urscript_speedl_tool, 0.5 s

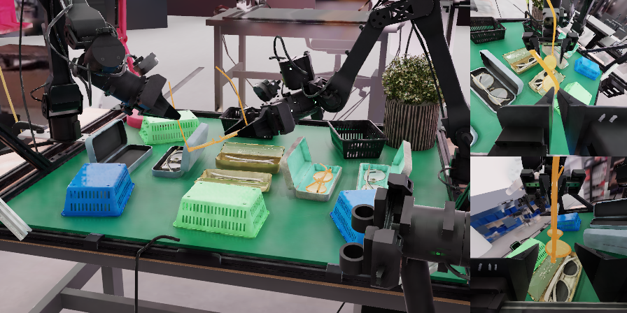R 4 370 1118, -85 22 -48, -41 31 86, 60. L -118 320 1073, 81 56 16, 39 -33 -86, 4. Camera 485, 0 35 94, 100 0 0

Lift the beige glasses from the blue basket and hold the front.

speedl(in_tool([0.000, 0.000, 0.002, 0.00, 0.00, 0.00]), a=5) # right
rq_move(255) # right
speedl(in_tool([-0.001, 0.000, -0.001, 0.00, 0.00, 0.00]), a=5) # left
rq_move(255) # left
